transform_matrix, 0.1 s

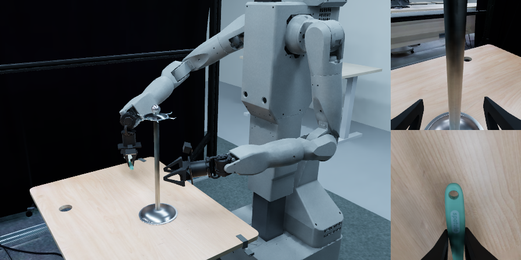R 605 -285 56, 2 8 -100, 93 -36 0, 17. L 622 85 167, 85 -50 -14, -50 -86 0, 63. Base. Camera 1197 1146 775, -52 -78 -34, -84 55 0
right matrix: 0.355 0.935 0.024 0.605 0.931 -0.356 0.076 -0.285 0.080 -0.004 -0.997 0.056; gripper: 0.017
left matrix: 0.121 -0.504 0.855 0.622 -0.073 -0.863 -0.499 0.085 0.990 -0.003 -0.141 0.167; gripper: 0.063
base: 0.000 0.000 0.000

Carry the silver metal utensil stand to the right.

right matrix: 0.356 0.930 0.085 0.610 0.912 -0.366 0.187 -0.273 0.205 0.011 -0.979 0.087; gripper: 0.000
left matrix: 0.119 -0.507 0.854 0.635 -0.075 -0.862 -0.502 0.077 0.990 -0.004 -0.141 0.167; gripper: 0.053
